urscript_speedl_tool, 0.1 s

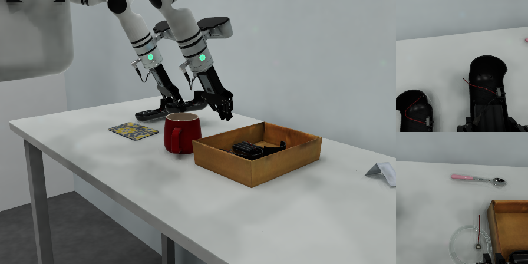R 67 275 1048, 40 88 24, 65 -8 -76, 10. L -62 295 1235, 40 88 25, 52 0 -86, 56. Camera 362, 0 29 96, 100 0 0

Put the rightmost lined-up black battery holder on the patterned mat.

speedl(in_tool([0.000, 0.000, 0.000, 0.00, 0.00, 0.00]), a=5) # right
rq_move(216) # right
speedl(in_tool([-0.103, -0.015, -0.055, -0.34, 0.00, 0.62]), a=5) # left
rq_move(90) # left
